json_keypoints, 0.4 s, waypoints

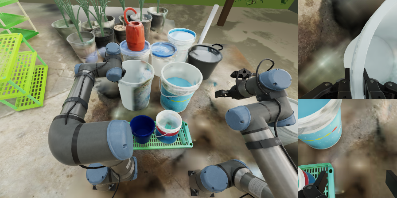R 375 -372 442, 50 0 -86, 0 -100 0, 88. L 567 289 344, 26 11 -96, 73 -68 12, 19. Camera -119 49 976, 64 1 -77, 5 -100 3
{"right": {"points": [314.2, -371.2, 546.0, 374.7, -317.8, 442.2, 374.6, -425.4, 442.5]}, "left": {"points": [536.4, 275.8, 459.4, 581.6, 276.3, 346.5, 553.3, 302.6, 342.0]}}

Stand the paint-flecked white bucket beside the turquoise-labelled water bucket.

{"left": {"points": [537.2, 275.3, 453.7, 575.8, 281.9, 339.8, 560.9, 295.7, 337.4]}}
